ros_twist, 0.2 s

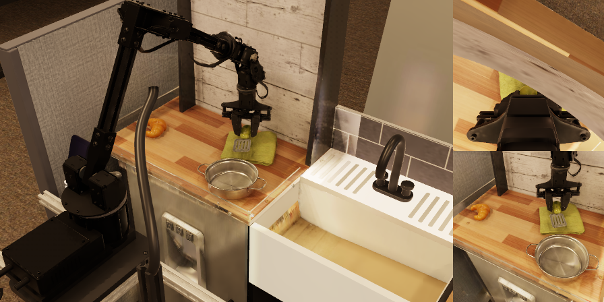R 375 -16 42, 1 -1 -100, 46 -89 1, 21. Camera -404 -591 673, 64 51 -58, 62 -78 -1

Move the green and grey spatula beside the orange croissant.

twist: {linear: {x: -0.048, y: 0.065, z: 0.007}, angular: {x: 0.00, y: 0.00, z: -0.01}}
gripper: {position: 0.000}
